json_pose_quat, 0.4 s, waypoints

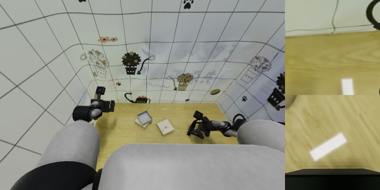R 370 -275 63, 31 48 -82, 83 -56 -1, 88. L 467 289 179, 74 -8 -67, -9 -100 1, 89. Base. Camera 63 58 686, 69 1 -72, 1 -100 0
{"right": {"position": [0.370, -0.275, 0.063], "rotation": [0.147, -0.843, -0.446, -0.263], "gripper": 0.088}, "left": {"position": [0.467, 0.289, 0.179], "rotation": [0.024, 0.913, -0.039, 0.406], "gripper": 0.089}, "base": [0.000, 0.000, 0.000]}

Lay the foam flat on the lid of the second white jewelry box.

{"right": {"position": [0.368, -0.281, 0.060], "rotation": [0.068, -0.876, -0.463, -0.121], "gripper": 0.090}, "left": {"rotation": [0.023, 0.913, -0.040, 0.406]}}
